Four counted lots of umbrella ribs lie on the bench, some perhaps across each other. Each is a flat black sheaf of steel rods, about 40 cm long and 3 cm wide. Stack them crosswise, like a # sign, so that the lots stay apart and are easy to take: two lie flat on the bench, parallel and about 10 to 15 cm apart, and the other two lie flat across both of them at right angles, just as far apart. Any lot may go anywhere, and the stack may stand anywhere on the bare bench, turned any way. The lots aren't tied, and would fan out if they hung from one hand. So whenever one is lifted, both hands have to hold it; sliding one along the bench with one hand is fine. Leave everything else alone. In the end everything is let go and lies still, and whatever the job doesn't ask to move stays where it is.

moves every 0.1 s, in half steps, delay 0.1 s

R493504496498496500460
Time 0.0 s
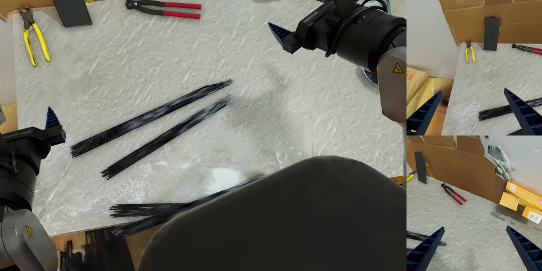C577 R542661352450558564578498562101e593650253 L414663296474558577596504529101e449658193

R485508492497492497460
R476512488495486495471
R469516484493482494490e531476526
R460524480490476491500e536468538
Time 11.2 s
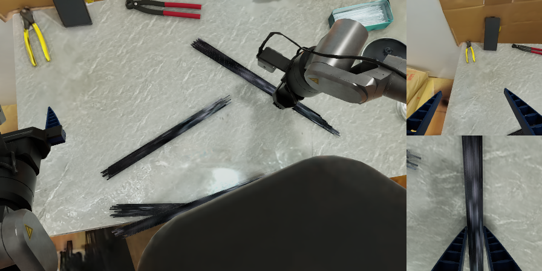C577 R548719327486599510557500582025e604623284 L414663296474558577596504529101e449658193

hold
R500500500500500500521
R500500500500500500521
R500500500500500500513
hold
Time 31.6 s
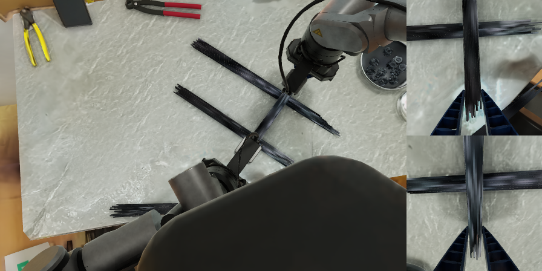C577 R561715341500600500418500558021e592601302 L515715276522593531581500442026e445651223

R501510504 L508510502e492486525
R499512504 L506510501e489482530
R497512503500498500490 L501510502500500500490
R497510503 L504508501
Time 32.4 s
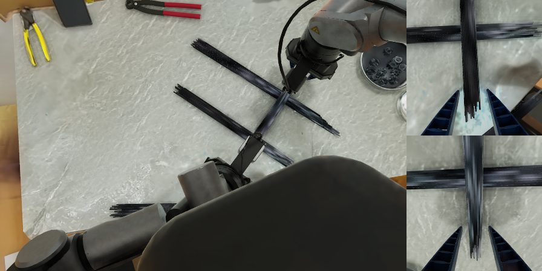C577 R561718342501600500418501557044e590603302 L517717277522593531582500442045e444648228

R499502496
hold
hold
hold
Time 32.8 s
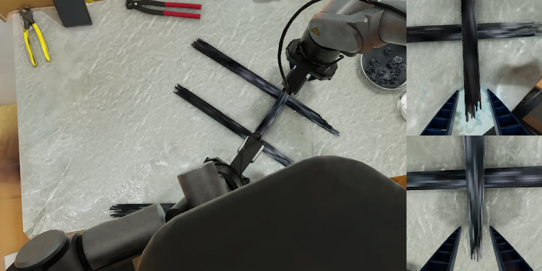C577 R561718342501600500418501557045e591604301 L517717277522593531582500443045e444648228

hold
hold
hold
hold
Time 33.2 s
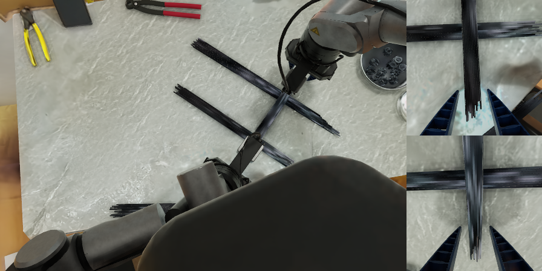C577 R561718342500600500418500557045e591603301 L517718277522593531582500443045e443647228

hold
R499486496500502500507 L496486499500502500507
R497472489500504500507 L492472498500504500507
R484464471502510500500 L478462497502510499500
R476464453502514500500 L465462491504516499500e443464515
R472472440500514500500 L457472490504518499500e433458512
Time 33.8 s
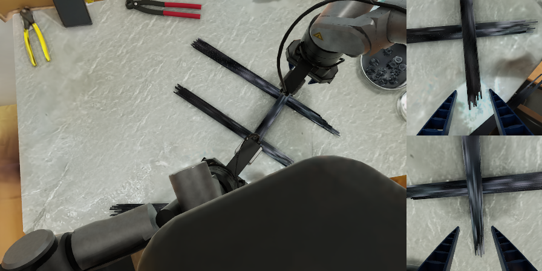C577 R560713337501600500422500562052e594600301 L514712275524592530579499438052e439645228

R472480438500516500500 L455480489504520499500
R470484437500516500500 L456486487502518499500
R471488435500516500500 L456488485502518499500
R469490435500516500500 L456490487502520499500
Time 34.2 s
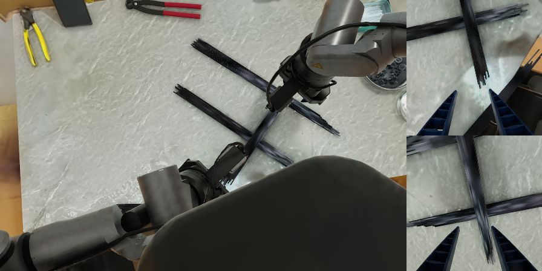C577 R553708323501600501433500574052e597596300 L504708271530591527568500427052e425637227

R471492433500516500500 L454492487502520499500
R471494435500516500500e503516497 L454494487502518499500
R471498433500518500500e499522498 L454496485502518499500
R466500428500518500500 L456498485502520499500
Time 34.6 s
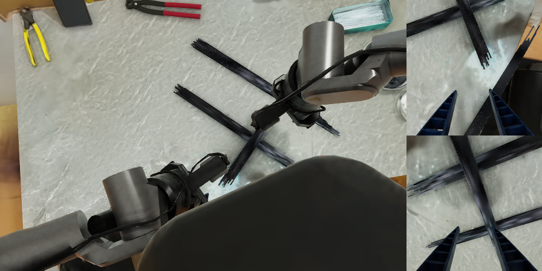C577 R548707312502600502443500582052e597597300 L496707269535591524558500418052e416631224

R466502428498516500500 L454498485502520499500
R466502430498516500500 L454500485502520499500
R468502430500516500500 L454502485500518498500
R468504428500516500500 L454504487500518498500
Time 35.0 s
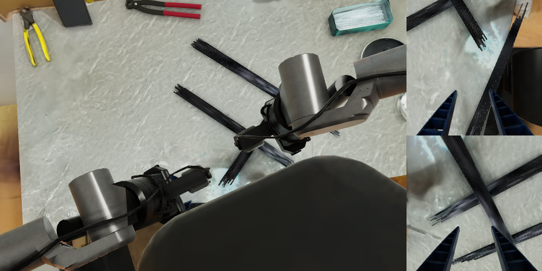C577 R542707298503600502456500590052e594602300 L487707265540589520544500410052e408623219

R468506428498516500500 L449506488502518499500
R468506430498516500500 L450506486502518499500
R468506430498518500500 L450508486500518498500
R468508428498518500500 L452508486500518498500
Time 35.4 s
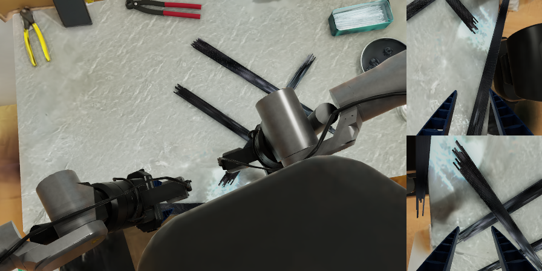C577 R536708285504600502469500595052e588610301 L478708261545588515531500405052e402615216

R468510428500516502500 L452510486500518500500
R468512428498516501500 L452512486500518500500
R473512432498516500500e442534500 L455512489500516498500e493496480
R474510444498512500500e441520504 L461512491500512498500e495502480
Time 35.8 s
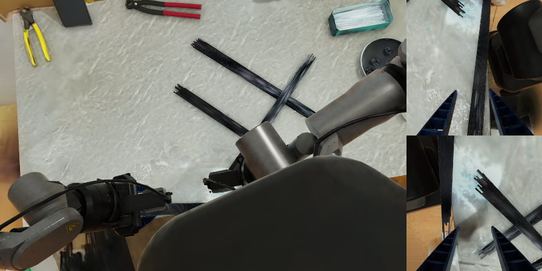C577 R530710271504600501484500599052e580619300 L469710258548587508516500401052e400610213

R483506467500504498500 L475508494500506498500
R488508474500506498500 L481508495500506500500
R488510474500506500500e462502505 L483508496500508500500
R490510475500506500500e459494508 L483508496500506500500
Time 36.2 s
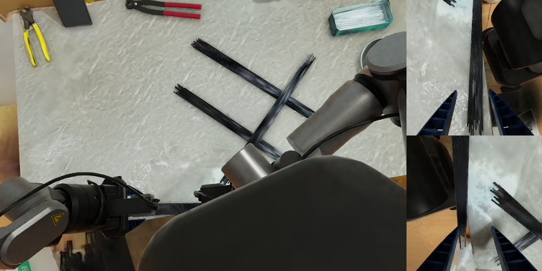C577 R527712262505600500492500600052e571622300 L464712256549587504508500400052e399611211

R491506485 L486508499500504500500
R493506488500502500500 L488506499
R494508490 L492506500500502500500
R496508491e479496503 L494508499
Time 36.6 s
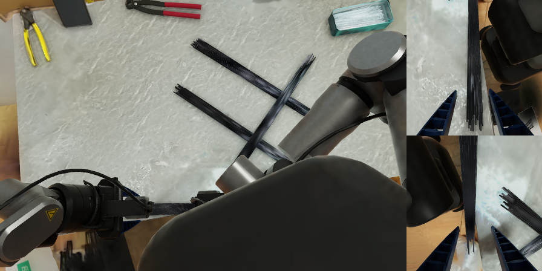C577 R525713260505600501494500600052e566623300 L462713255550587503506500400052e399611210

R497508489500502500500e479494503 L494510501500504500500
R495508495 L496510499
R496510493 L496508501
R497506495 L500504500
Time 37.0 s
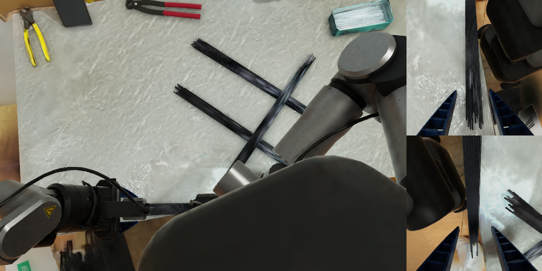C577 R525715258505600501495500600052e564623300 L460715255550587502504500400052e400612210

R501502496
hold
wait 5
R498506500498502500492 L500506502
R498512500498502500492 L500510502
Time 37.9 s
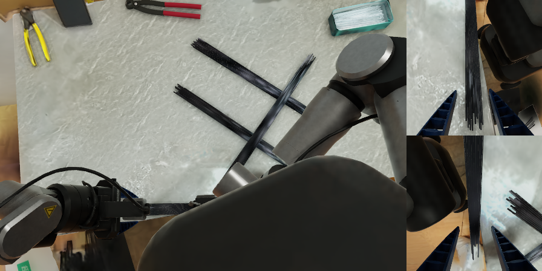C577 R525716258505600500495500600049e563623300 L460715255550587502504500400052e400612210

R500512500500500498495 L498512500
R500508498 L498510500
R500510498 L498512500
R500512500 L500512498
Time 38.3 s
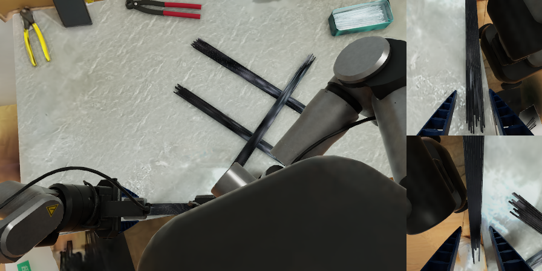C577 R524718258505600500496500600045e563624299 L460717255550587503504501400052e400613211

R500510500 L501510496
R500504500500500500460 L499506498500502500460
R500502500500500500460 L497504497500502500460
R500500500500500500470 L499502498498500500462
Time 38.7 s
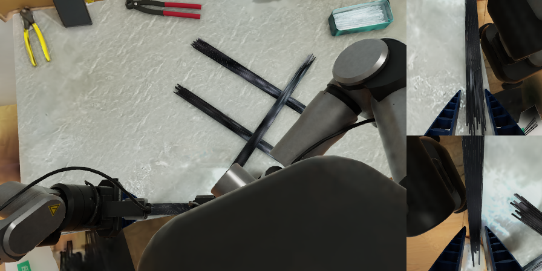C577 R525719258506600500496500600025e563625299 L460718255550587503503501400034e401614211

R500500500500500500481 L499502498498500500471
R500500500500500500481 L499502498498500500471
R500500500500500500481 L499502498500498500471
hold
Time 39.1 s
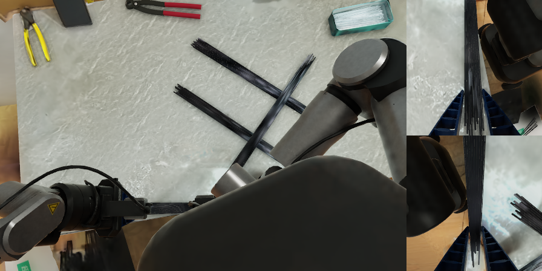C577 R525719258506600500496500600020e563625299 L460718255550587502503501400029e401615211

hold
hold
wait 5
R502488509500498500490 L502488500
R503476519500494500490 L503476505498496500490
